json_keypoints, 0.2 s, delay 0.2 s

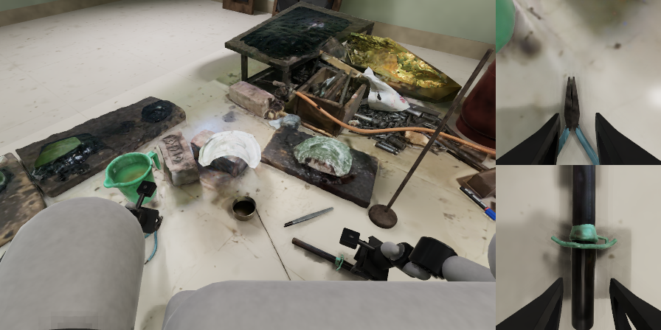R 343 -247 36, 17 29 -94, 88 -48 1, 40. L 474 365 58, 49 -12 -86, -23 -97 0, 29. Base. Camera 62 61 741, 69 1 -72, 1 -100 0
{"right": {"points": [322.5, -281.6, 149.6, 316.6, -232.7, 36.2, 368.9, -261.6, 36.7]}, "left": {"points": [415.5, 378.9, 162.0, 468.7, 340.8, 58.4, 479.9, 389.0, 58.3]}, "base": [0.0, 0.0, 0.000]}

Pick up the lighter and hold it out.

{"right": {"points": [321.9, -284.7, 139.6, 314.1, -235.1, 26.4, 368.0, -264.1, 26.5]}, "left": {"points": [415.4, 378.8, 161.9, 468.6, 340.2, 58.4, 480.0, 389.1, 58.2]}, "base": [-0.1, 0.0, 0.000]}
